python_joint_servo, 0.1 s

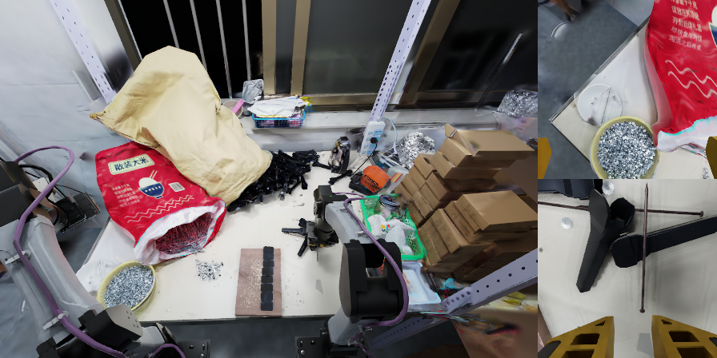R joints 0 94 66 -59 -2 9, 298 -226 91, 7 3 -100, -16 -99 -4, 19. L joints 42 81 106 -78 0 0, 236 443 354, 46 41 -79, 67 -74 0, 93. Camera -91 -50 827, 69 -1 -72, -3 -100 -1
right.servo_j([-0.005, 1.633, 1.161, -1.026, -0.028, 0.157])
right.gripper.move(0.019)
left.servo_j([0.732, 1.406, 1.851, -1.356, 0.002, 0.001])
left.gripper.move(0.093)

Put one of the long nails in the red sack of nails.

right.servo_j([-0.014, 1.694, 1.159, -1.062, -0.007, 0.149])
right.gripper.move(0.020)
